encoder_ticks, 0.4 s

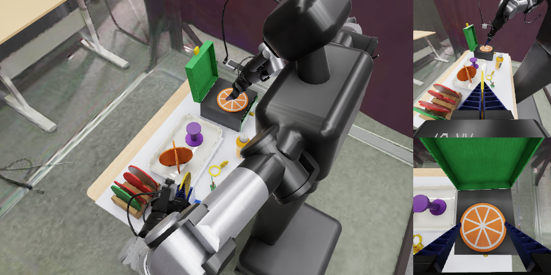R joints -9 -63 32 -131 -25 65 -35, 338 -257 147, 54 6 -84, 6 -100 -3, 102. L joints -38 101 -92 -98 17 -63 63, 231 270 265, 24 -91 -33, -97 -26 1, 6. Camera -57 585 1182, 29 -47 -84, -85 -53 0
1947,1330,2407,556,1767,2793,1653,102,1619,3200,1003,935,2242,1326,2768,6

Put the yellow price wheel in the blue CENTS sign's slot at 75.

1928,1339,2419,564,1768,2821,1647,103,1622,3194,1000,970,2231,1294,2772,0
